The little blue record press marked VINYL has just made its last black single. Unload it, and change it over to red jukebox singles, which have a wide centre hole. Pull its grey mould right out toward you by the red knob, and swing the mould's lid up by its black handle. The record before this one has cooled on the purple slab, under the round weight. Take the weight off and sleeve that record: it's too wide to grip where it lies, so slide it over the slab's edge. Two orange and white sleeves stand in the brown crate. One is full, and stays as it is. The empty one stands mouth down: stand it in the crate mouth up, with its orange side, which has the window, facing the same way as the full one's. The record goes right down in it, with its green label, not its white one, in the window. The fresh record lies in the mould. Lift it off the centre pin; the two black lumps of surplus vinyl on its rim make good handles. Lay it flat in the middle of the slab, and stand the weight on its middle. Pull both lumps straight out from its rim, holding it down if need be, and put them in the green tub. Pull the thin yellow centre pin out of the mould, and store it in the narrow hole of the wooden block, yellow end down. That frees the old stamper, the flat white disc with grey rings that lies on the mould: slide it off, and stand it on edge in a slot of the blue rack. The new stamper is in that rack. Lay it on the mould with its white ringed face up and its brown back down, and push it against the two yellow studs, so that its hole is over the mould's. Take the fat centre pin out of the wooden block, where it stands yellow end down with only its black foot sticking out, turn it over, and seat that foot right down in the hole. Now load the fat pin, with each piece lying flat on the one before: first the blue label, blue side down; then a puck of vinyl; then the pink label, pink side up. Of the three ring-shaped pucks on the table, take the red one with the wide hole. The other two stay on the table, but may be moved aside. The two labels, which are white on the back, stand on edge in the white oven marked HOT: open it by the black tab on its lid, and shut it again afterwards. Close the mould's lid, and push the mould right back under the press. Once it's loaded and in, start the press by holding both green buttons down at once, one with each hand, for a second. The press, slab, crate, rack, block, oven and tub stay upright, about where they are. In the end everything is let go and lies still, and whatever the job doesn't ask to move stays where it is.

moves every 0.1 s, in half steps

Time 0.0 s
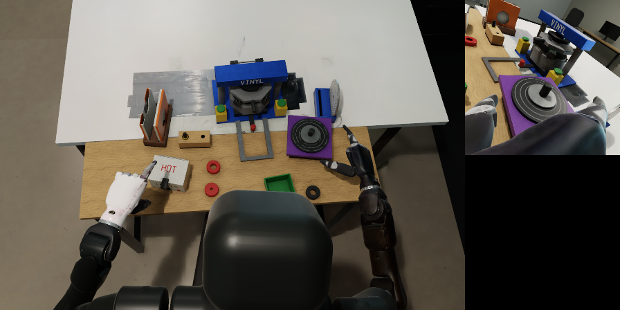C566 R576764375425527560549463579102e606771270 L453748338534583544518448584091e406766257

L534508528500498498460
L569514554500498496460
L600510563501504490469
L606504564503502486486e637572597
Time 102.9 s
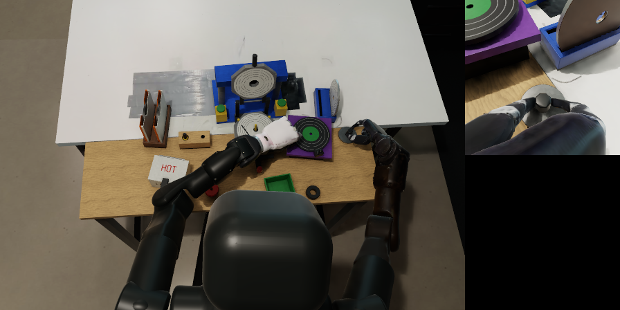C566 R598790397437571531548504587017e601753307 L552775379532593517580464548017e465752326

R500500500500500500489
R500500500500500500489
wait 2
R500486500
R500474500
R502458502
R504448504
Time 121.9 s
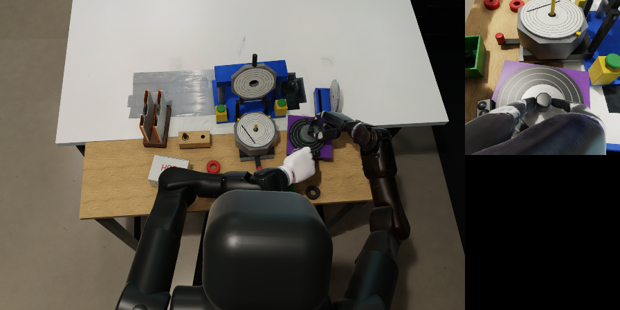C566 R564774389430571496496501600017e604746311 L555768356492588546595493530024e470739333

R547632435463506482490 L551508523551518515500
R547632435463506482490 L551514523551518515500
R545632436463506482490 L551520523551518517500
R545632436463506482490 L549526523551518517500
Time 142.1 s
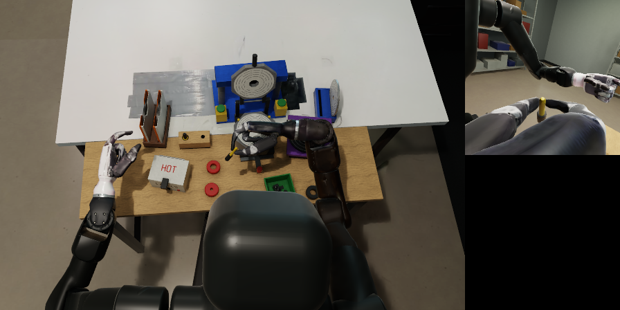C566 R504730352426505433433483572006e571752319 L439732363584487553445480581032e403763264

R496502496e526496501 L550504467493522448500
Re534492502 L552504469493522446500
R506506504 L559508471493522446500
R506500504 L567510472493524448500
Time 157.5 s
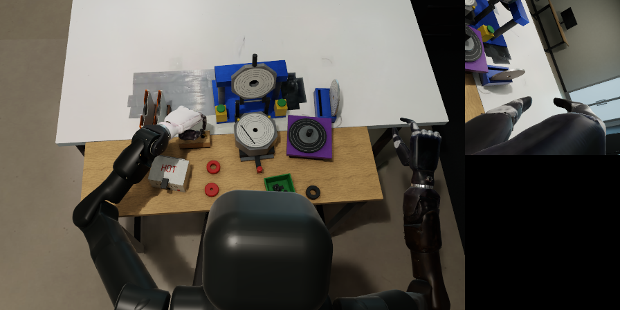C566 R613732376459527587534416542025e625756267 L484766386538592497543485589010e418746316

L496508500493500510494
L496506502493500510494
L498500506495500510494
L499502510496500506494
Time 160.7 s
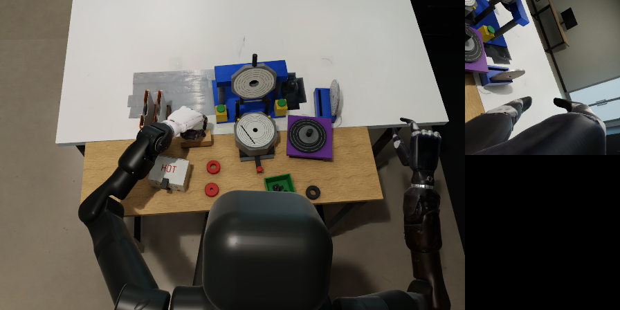C566 R613732376458527587534416542025e625756267 L484773390533594495545489589010e421746318

L500500500
L500506498
L500504498
L498504496
L496504492494500502494
L493504488492500502494
L491502486494500504494
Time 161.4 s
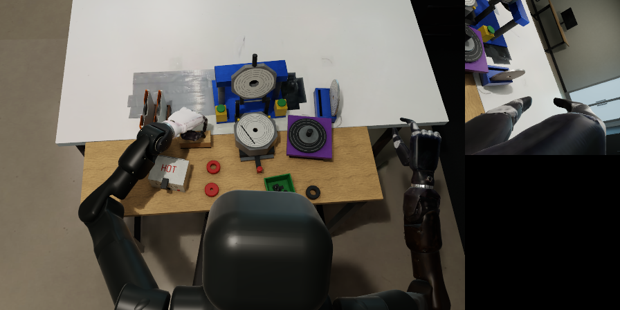C566 R613732376458527587534416542025e625756267 L484774389531595493546492589010e421746319

L492504494
L492510498
L496510498
L496514498
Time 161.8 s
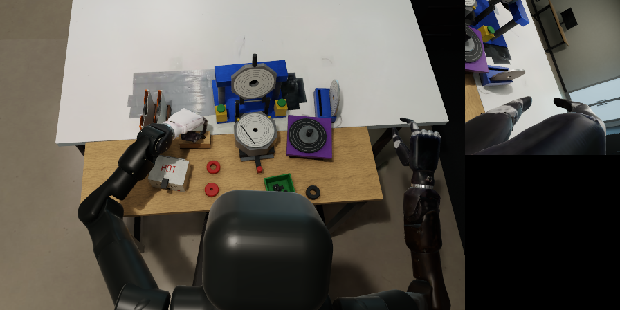C566 R613732376458527587534416542025e625756267 L484774388531595492546492589010e421746318

L496518500
L494520498
L494524498
L494530496
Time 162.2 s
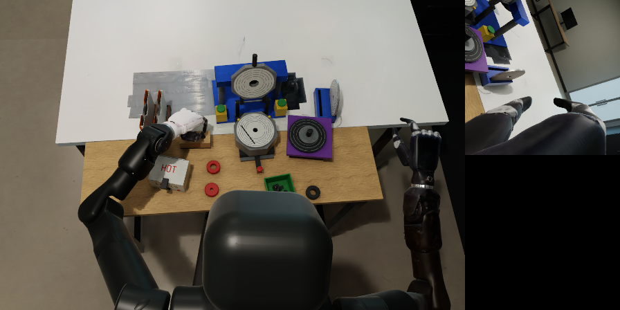C566 R613732376458527587534416542025e625756267 L484775389532595494546491588010e421746318

L494530496
L494528494494498502494
L492524494494498502494
L492524494494498502494
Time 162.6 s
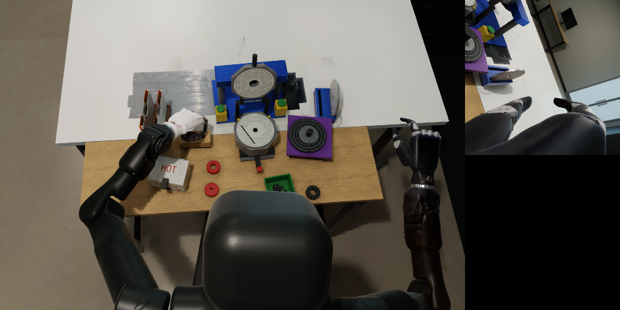C566 R613732376458527587534416542025e625756267 L484776389532595494546490588010e421747318

L492522494
L492522494
L492520492
L492520492
L494520492
L494518494
L494518494496498502526
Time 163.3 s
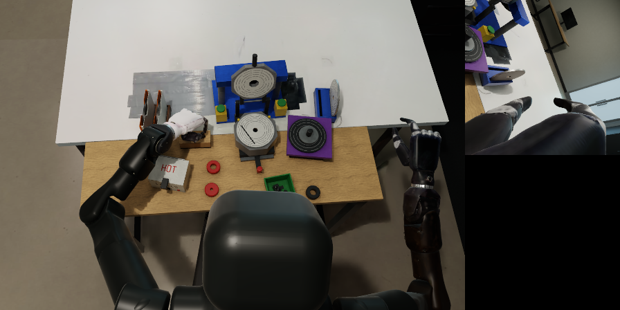C566 R613732376458527587534416542026e625756267 L484776389532595493546491588012e421747318

L494518492496498502526
L492516494496498502514
L500494502
L500494502
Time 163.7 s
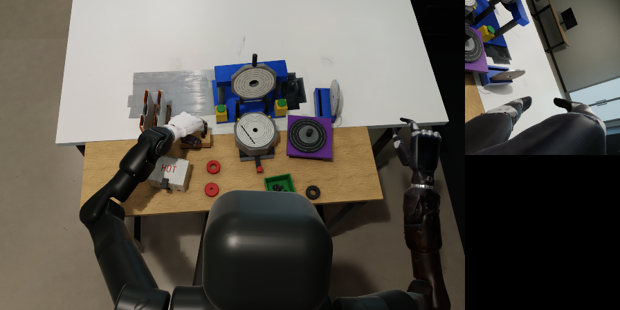C566 R613732376458527587534416542026e625756267 L483779388531595491546493589024e421747317

L500496502
L494482502
L490468505
L486458507
L485450511
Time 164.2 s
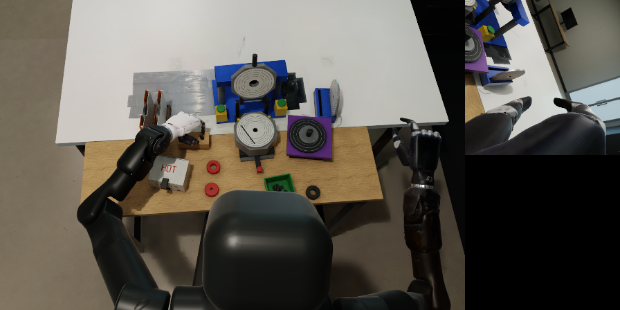C566 R613732376458527587534416542026e625756267 L481777387530595489545496589025e420746318

L523434517514504497500
L561422519522508497500
L593424517526512497500
L603430516528514496500
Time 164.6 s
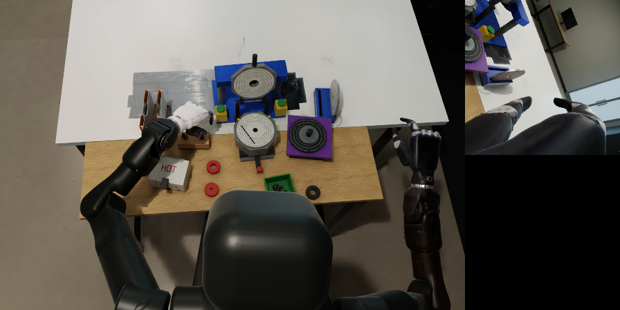C566 R613732376458527587534416542026e625756267 L488767390530595497547488587025e423743321

L609448516530516496500
L611460516530516496500
L613482514528516496500
L613496514528516498500
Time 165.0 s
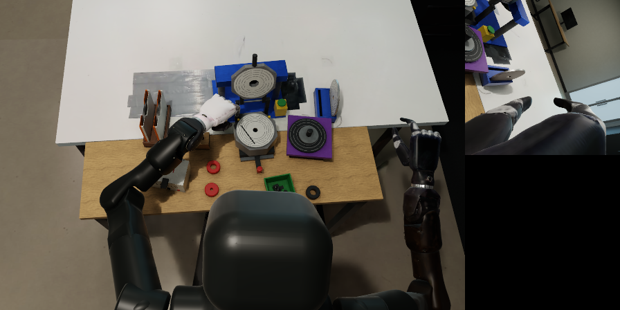C566 R613732376458527587534416542026e625756267 L510762394531594515555469577025e435745326

L607518512526514499500
L607530510526514497500e580532502
L568520502514510497500e552522499
L532506492502506498500
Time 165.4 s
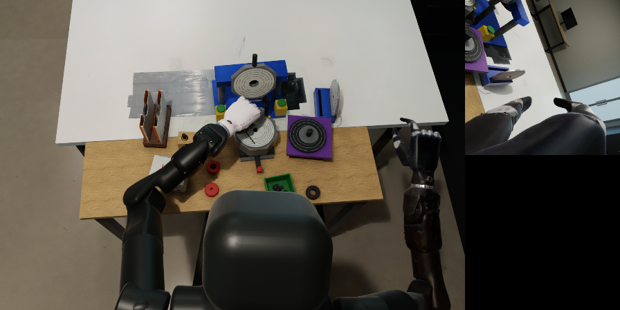C566 R613732376458527587534416542026e625756267 L526767395532591525560460569025e447749327

L504494500
L500492504
L500492504
L502492502
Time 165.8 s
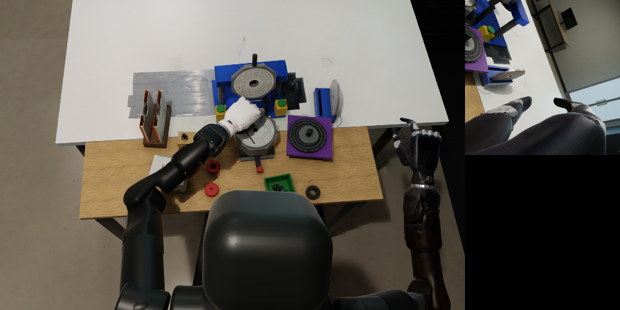C566 R613732376458527587534416542026e625756267 L526767395532591525561460569025e447749327

L502492502
L500494502
L500496500
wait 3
L500504502
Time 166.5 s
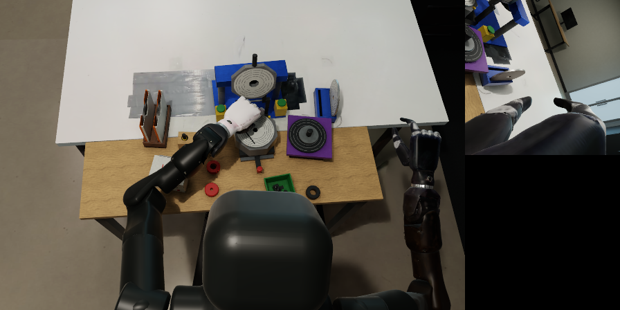C566 R613732376458527587534416542026e625756267 L525766395533591526561459568025e447749327

L498512502
L500510500
L500512498
L500516496500502498500
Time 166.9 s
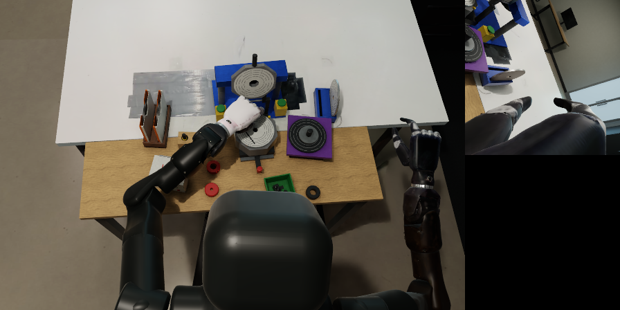C566 R613732376458527587534416542026e625756267 L525767396533591527560458568025e447749327

L500520496
L500522498
L502520498
L504518496
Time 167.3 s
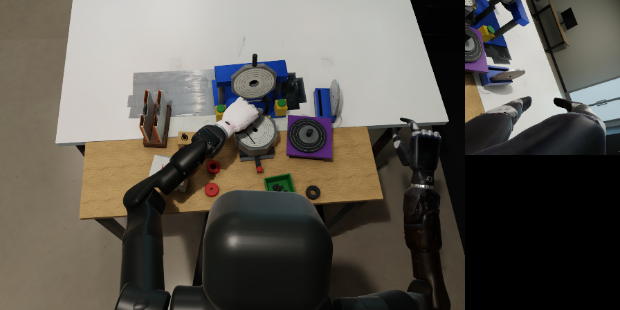C566 R613732376458527587534416542026e625756267 L525769396534590527560457567025e447750326

L506514494
L504514494
L504514494
L504514494
L504514494
L504514494
L500500500500500500500
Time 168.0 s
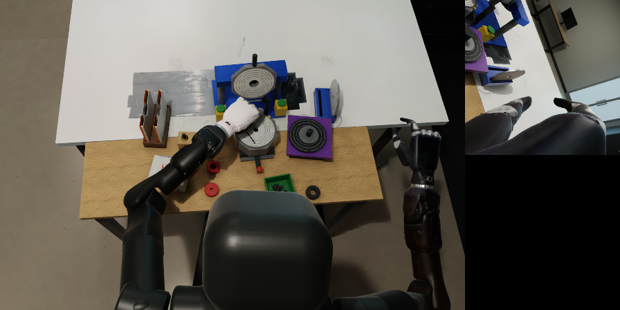C566 R613732376458527587534416542026e625756267 L525769396535590528560456567025e447751326

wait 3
L498506498498500502500
L498510496496500504500
L496514496494500504500
L496518494494500504500
L498516492494500504500
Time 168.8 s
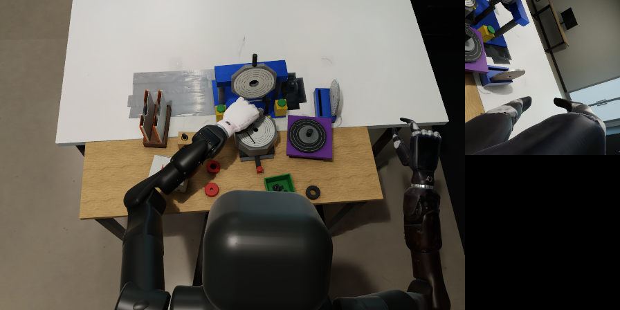C566 R613732376458527587534416542026e625756267 L525769396534590527560457567025e447750326

L501516490494500504500
L503516486496500504500
L505516484
L517516473
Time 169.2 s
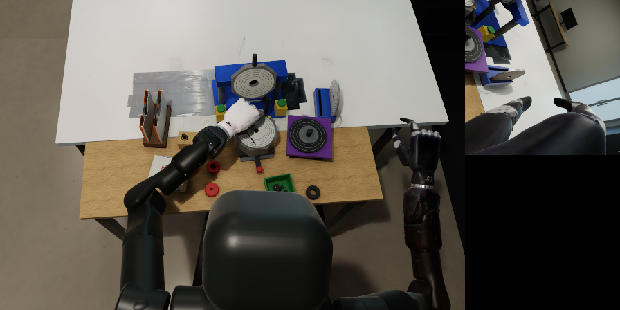C566 R613732376458527587534416542026e625756267 L525769396533590527560457567025e447750326

L524516463
L532516454
L534516454
L534516454
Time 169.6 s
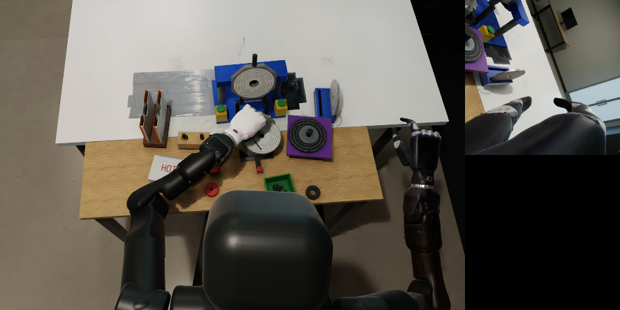C566 R613732376458527587534416542026e625756267 L530769389532590528560457568025e449753325

L534516454
L522516467
L511516479e509516489
L501516490e506512492
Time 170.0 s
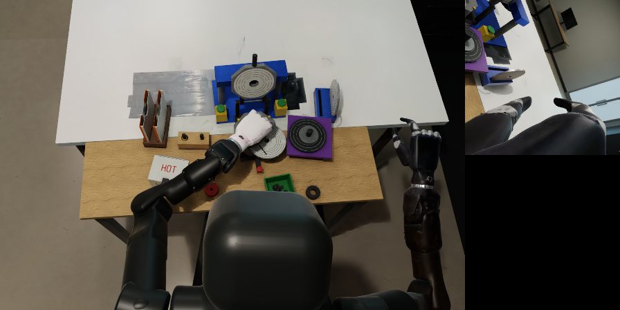C566 R613732376458527587534416542026e625756267 L534769386533590528560457567025e451755323

L499516490494500502500
L499516490
L501516490
L500516492
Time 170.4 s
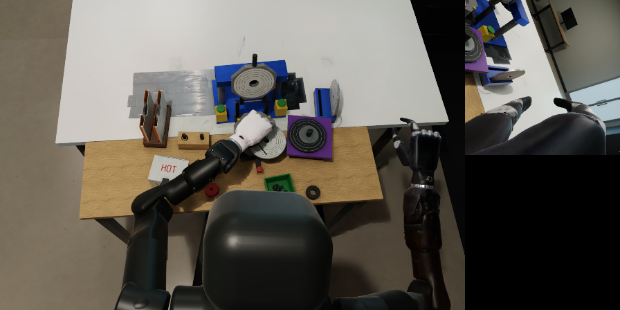C566 R613732376458527587534416542026e625756267 L534769385533590528560457567025e451756323

L500516492
R464522498502498494500 L500510494
R428544494503498488500 L500504496496500500500
R403556491503496488500 L500498498498502498500
R401558491501496490500e432562498 L500494500
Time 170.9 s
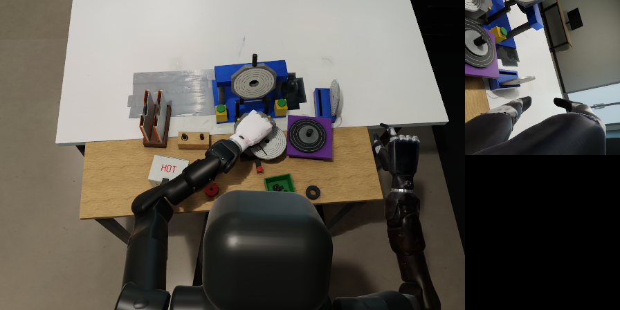C566 R602738375460530587526413542026e621760266 L534769385533590527560458568025e451756323

R401556491503496490500e420566498 L498478500
R399558491504494492500 L498460502e506496504
R397560491502494492500 L456446502506492492500e475512485
R401556491503496490500e413552493 L416434501513484483500
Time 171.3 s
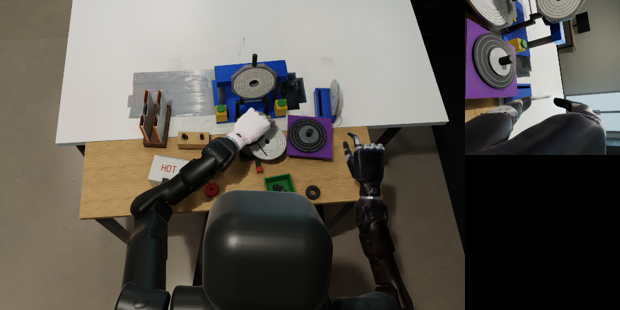C566 R582750373462533586512409540026e606771265 L530762384535589528559456568025e449757321

R403552491503496490500e403552489 L388448498511478481500
R397556491502496494500 L376456501511476483500
R399560491502498492500 L378456497511478483500e437534441
R399558491501496490500 L380454496513478481500e447534439
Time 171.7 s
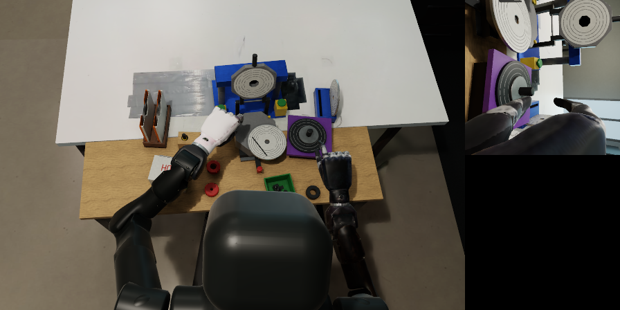C566 R563761372463534587501407537026e591779264 L508754384540582540542445572025e435762312

R403556491501498490500e409528487 L382458494511478479500
R405554491503498490500e403526485 L381460492511480481500
R399556491502496494500 L380458494513480483500
R397558491500496492500 L376460497513478483500e461520440
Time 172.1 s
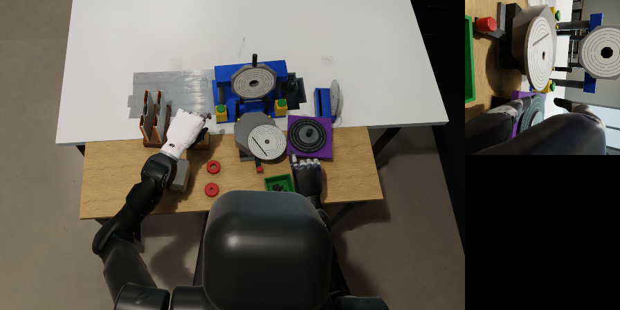C566 R546772370466536587491407535026e577782262 L486746383544574551526435571026e425765301

R436534493 L378462495511478483500e471520441
R474510497e456504492 L379464492511478481500
Re468504492 L381464490513478481500
L377466493513478483500
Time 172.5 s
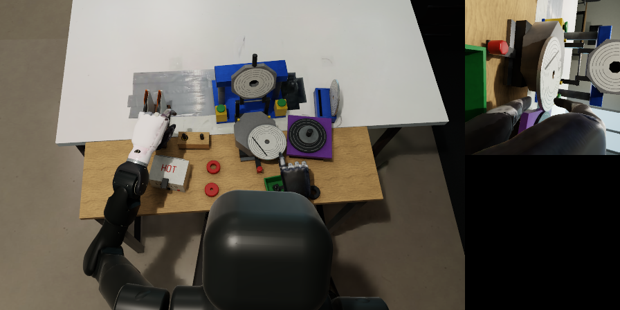C566 R540775369465537586490407536026e570783261 L463740382545563563506428569026e419768291

R496498498 L377470493513478483500
L377470493513478483500
L375474493511478483500
L375474493511478483500
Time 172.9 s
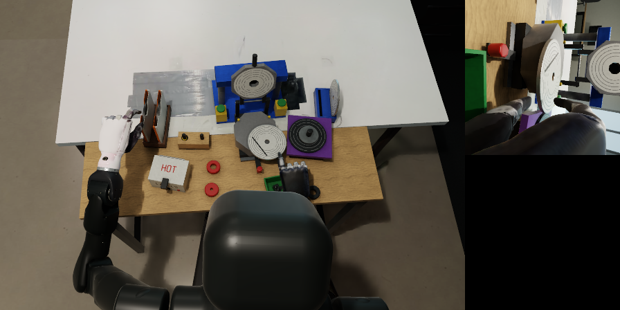C566 R540775369465537586490407536026e569783260 L441735380543552573488423562026e414768282

Re484500497 L375476493511478483500
Re484500497 L377476493511478483500
L424484494508486492500
L470490498504494498500
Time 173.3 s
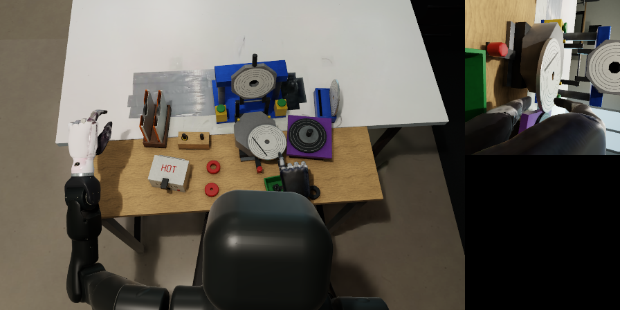C566 R540775369465537586491407536026e568783260 L422733379539545580474422557026e411768278

L496490498
L498486498
L498488498
L498488500
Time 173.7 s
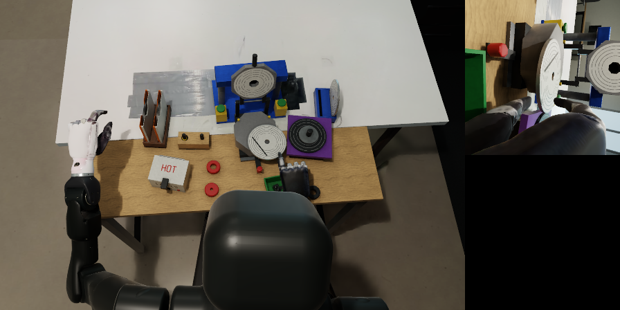C566 R540775369465537586490407536026e567783260 L422733379539545580474422557026e411768278

L498490500
L498492500
L498494500
L500496500
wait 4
R497508512
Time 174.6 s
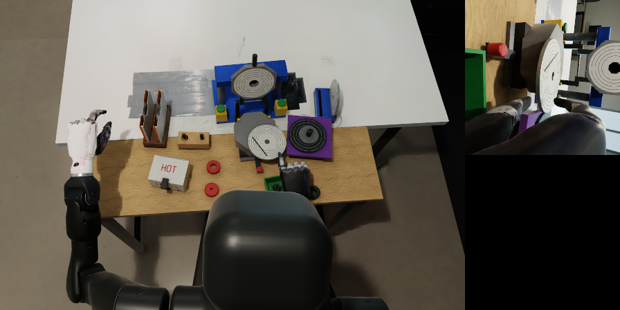C566 R540775369465536586490407535026e567783260 L422732379539545581474421556026e411768278

R491514523
R488516531
R486508533
R493502524
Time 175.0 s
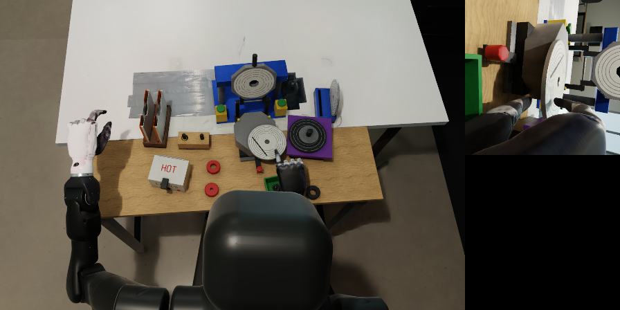C566 R537778374465537586490407536026e566783264 L422732379539545581474421556026e411768278

R497496512
R500496506
hold
hold
hold
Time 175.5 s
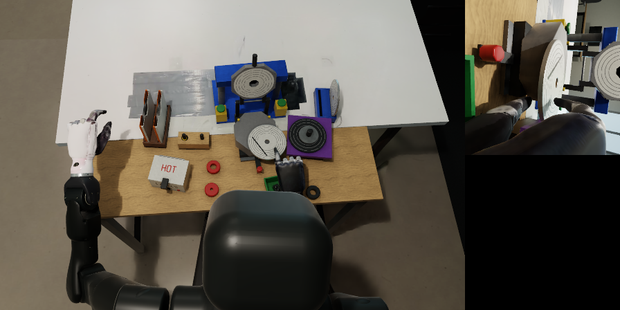C566 R537778375465537586490407536026e565783265 L422732379539545581474421556026e411768278

hold
R500500500502500500471
R500500500502500500471
hold
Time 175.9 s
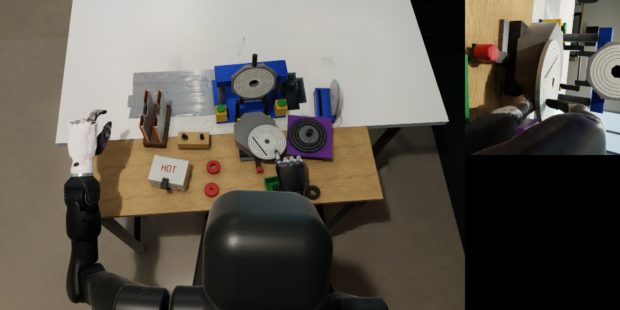C566 R537776375465535587490406533008e565783266 L422732379539545581474421556026e411768278

R502504500
R502506500
R502504500
R500504500
R500504500
R500492500
R500478500
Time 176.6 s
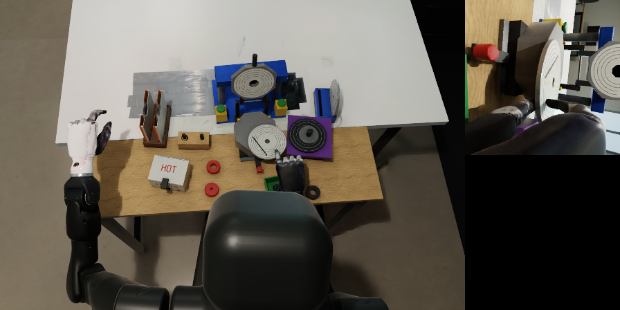C566 R537776375465535587490407534007e565783266 L422732379539545581474421556026e411768278

R500458498
R500442498
R498428498
R498426498
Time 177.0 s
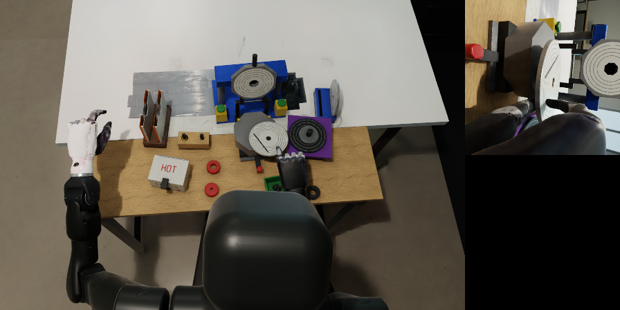C566 R538771375466539586491408538007e566783266 L422732379539545581474421556026e411768278

R498444498506500500498
R498466498506500500498
R498482500
R498484500
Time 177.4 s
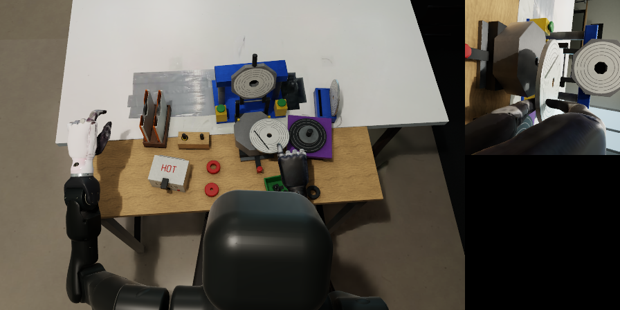C566 R538765375466538586491408538007e566783267 L422732379539545581474421556026e411768278

R498484500506498500498
R498484498506498500498
R498488498
R500492500
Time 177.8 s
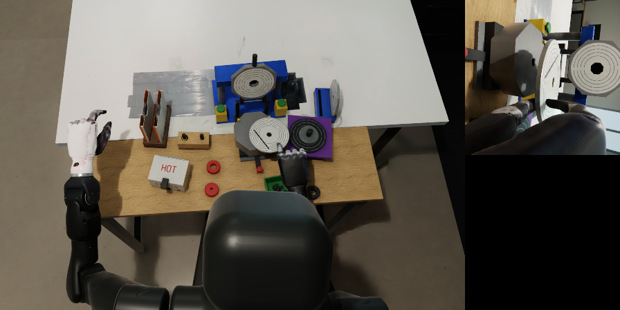C566 R537764375466537586490407536007e566783267 L422732379539545581474421556026e411768278

R500496500
hold
hold
hold
R533476518501496478498
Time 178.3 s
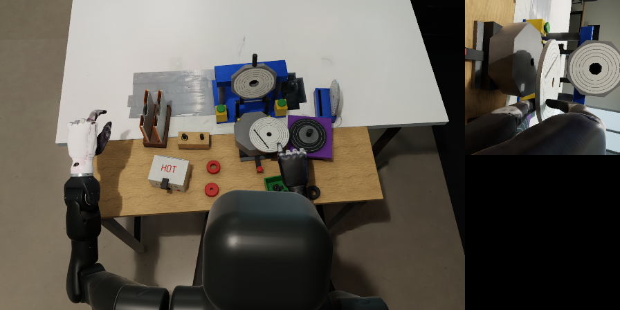C566 R538764375465538586488407536007e568782269 L422732379539545581474421556026e411768278

R566450537502492458498
R589430551505494446498
R585426558507494442498
R573432562505494442498
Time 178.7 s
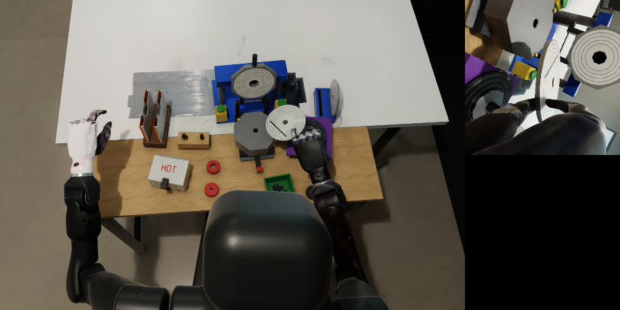C566 R552754384475548584455418534007e588775282 L422732379539545581474421556026e411768278

R570436566505494442498e627406591
R562444569505496442498e619392588
R562452569505498438498
R556460569503500440498
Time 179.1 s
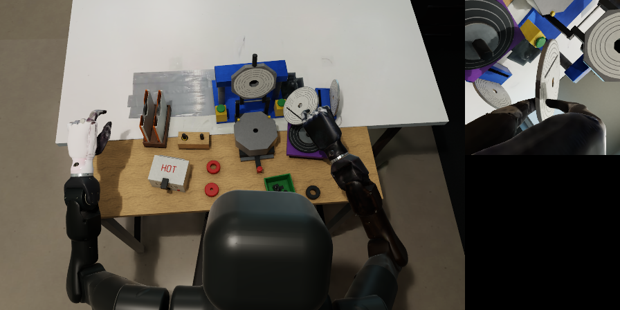C566 R561748394488554583428437531007e605760295 L422732379539545581474421556026e411768278

R548470570501500442498
R538482568499500444498e543390564
R534490566501500444498e533390560
R542496566499500442498
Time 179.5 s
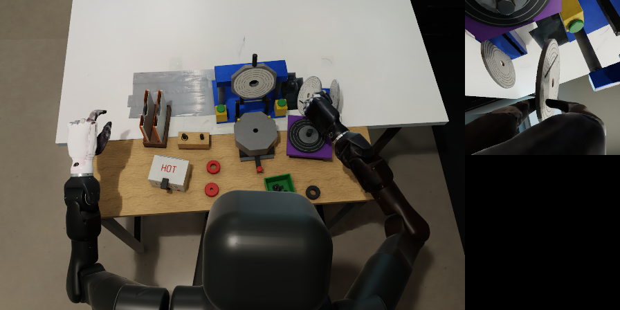C566 R569749407512557581408476530007e612740308 L422732379539545581474421556026e411768278

R546502566497502444498
R547520560495502446498
R549534553491502448498e484428545
R532534532494504470498e490448531
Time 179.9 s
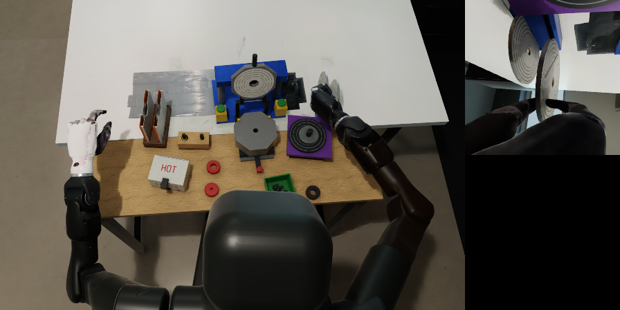C566 R578757416532554578406513530007e611729316 L422732379539545581474421556026e411768278

R513516517501502490498
R505510510
R504524504
R502520502e498494504
